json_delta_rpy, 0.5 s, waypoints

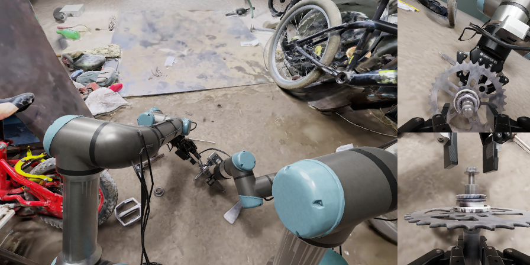R 420 -11 40, 31 31 -90, 70 -71 -1, 23. L 488 54 97, -63 -64 -44, -77 45 44, 54. Camera -69 79 925, 66 -4 -75, -7 -100 0

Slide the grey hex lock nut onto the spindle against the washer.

{"right": {"position": {"x": 0.0, "y": 0.1, "z": 0.0}, "grip": 0.00}, "left": {"position": {"x": 42.9, "y": 44.9, "z": 42.9}, "rotation": {"roll": 0.0, "pitch": 0.1, "yaw": 0.0}}}
